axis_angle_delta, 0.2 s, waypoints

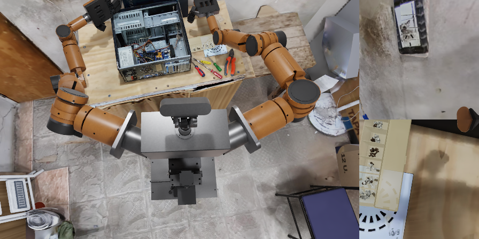R 760 -105 120, 9 27 -96, -91 41 3, 150, tips -94 -46 167, -184 -207 116, -160 -231 111, -37 -91 42, -18 -109 36. L 784 464 186, 76 47 -45, 65 -56 51, 148, tips -93 46 167, -175 201 125, -151 225 122, -36 90 44, -18 109 35. Camera -262 22 1280, 27 0 -96, -4 -100 -1

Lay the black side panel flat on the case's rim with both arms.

right rotation: -0.10 0.49 0.87 0.2; thumb: 0.0 0.0 0.0; index: 0.0 0.0 0.0; middle: 0.0 0.0 0.0; ring: 0.0 0.0 0.0; little: 0.0 0.0 0.0
left position: 0.0 0.0 0.0; rotation: -0.06 0.30 -0.95 0.2; gripper: 15.1; index: 0.0 0.0 0.0; middle: 0.0 0.0 0.0; ring: 0.0 0.0 0.0; little: 0.0 0.0 -0.1
